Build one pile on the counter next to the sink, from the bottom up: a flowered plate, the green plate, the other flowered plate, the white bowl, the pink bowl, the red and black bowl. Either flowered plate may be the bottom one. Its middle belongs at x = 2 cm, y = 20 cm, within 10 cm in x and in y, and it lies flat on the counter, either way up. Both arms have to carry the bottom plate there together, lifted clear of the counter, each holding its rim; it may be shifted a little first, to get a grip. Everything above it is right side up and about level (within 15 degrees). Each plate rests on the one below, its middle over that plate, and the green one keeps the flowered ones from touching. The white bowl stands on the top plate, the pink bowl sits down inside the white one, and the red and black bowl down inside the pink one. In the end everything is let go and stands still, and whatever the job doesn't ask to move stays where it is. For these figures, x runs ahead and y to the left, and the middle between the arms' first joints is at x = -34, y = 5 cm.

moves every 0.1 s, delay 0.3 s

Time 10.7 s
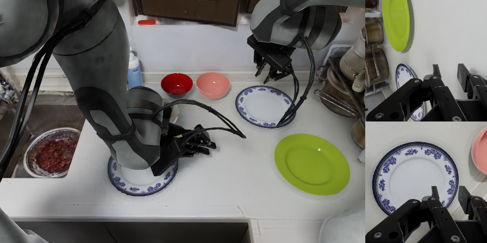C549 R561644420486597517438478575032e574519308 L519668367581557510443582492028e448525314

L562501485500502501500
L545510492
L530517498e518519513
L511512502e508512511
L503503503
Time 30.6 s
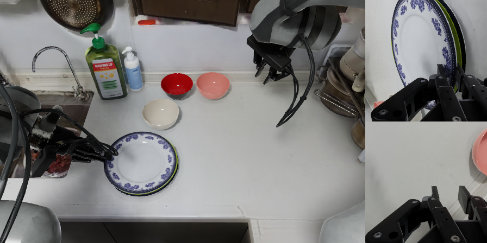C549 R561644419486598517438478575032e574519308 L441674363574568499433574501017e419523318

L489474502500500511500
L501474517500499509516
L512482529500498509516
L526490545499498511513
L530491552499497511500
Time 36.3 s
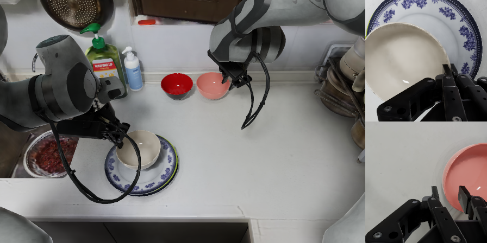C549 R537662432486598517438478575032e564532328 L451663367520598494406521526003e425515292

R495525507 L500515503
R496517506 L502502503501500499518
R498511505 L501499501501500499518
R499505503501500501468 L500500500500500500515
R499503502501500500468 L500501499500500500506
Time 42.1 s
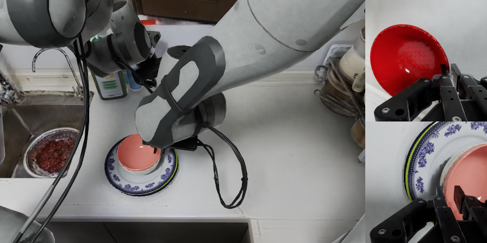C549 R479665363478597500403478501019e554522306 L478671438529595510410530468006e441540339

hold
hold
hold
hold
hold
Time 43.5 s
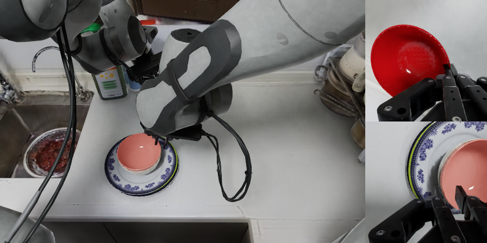C549 R483654365478597501403478501028e559519299 L475662431530595509409531472002e438533330

R530486523500499498508 L463482445500512500498
R510493508 L471492439500512501498
R505498502 L476496437500512500498
L484495434500512500498
L489493434500511500498
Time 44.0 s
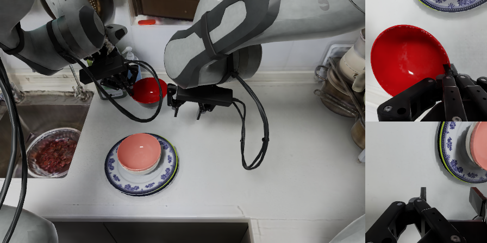C549 R500644379480598500402480501060e565516295 L455649406531595502405531493002e428519308

L497490439500510501498
L501490444500510501498
L503500464500506500498
L502510480499503500498
L501511495
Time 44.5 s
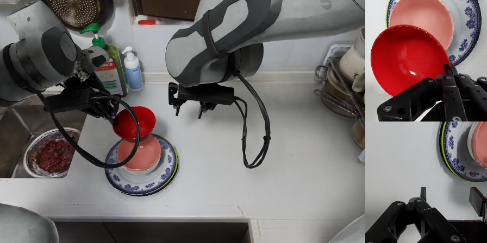C549 R501644380480598500402480501060e565516295 L450646373531595496406531513002e423514282

L502503500
L501497501
L501498499
hold
hold
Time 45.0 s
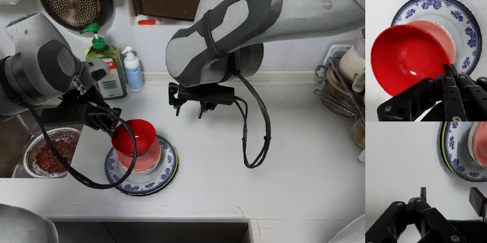C549 R501644380480598500402480501060e566516295 L451648365530595494406531518002e422515275

hold
L501511500
L502523500
L502532501
L502530502
L501519501
L500512501
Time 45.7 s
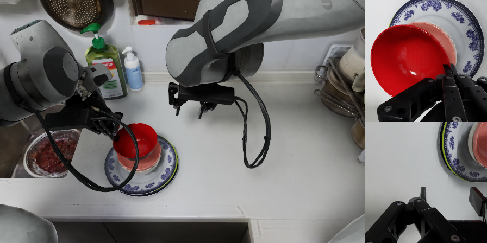C549 R501644380480598500402480501060e566516295 L451654365530595493406531517002e423514279

L500503501501500500518
L500500501501500500518
L500499501500500500516
L500500500500500500506
hold
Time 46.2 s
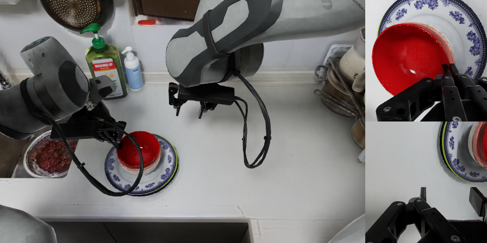C549 R501644380480598500402480501060e566516295 L451661365530595494406531517004e425515288

hold
L495488500
L491474501
L480460502500500500540
L472457503499500500540
L469466505499500500536
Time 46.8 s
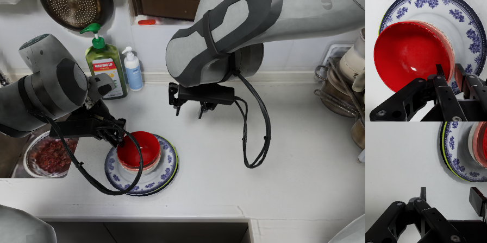C549 R501644380480598500402480501060e566516295 L451658366530595495406531518020e424515285

L472474505499500501527
L485490502499500501518
L496498499499501500509
L501502499
hold
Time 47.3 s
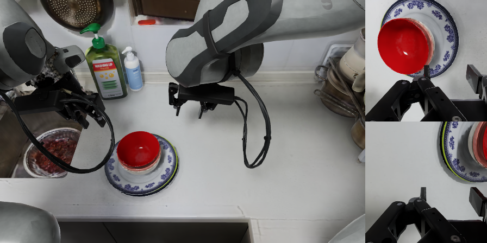C549 R501644380480598500402480501060e566516295 L438640368530595495406531517056e421515270

hold
hold
hold
hold
hold
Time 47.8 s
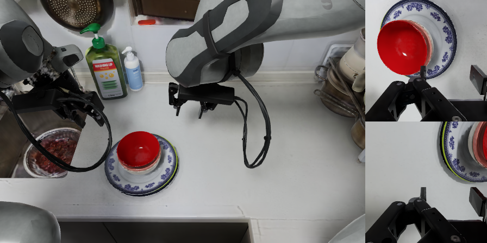C549 R501644380480598500402480501060e566516295 L437640368530595494407531518061e421515270

hold
hold
hold
hold
hold
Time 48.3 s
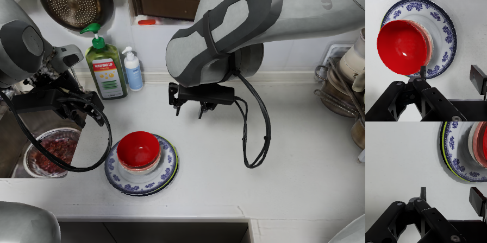C549 R501644380480598500402480501060e566516295 L437640368530595494407531518061e421515270

hold
hold
hold
hold
hold
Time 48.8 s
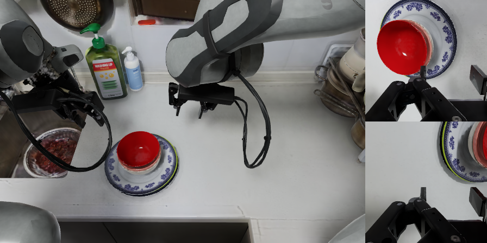C549 R501644380480598500402480501060e566516295 L437640368530595494407531518061e421515270

done
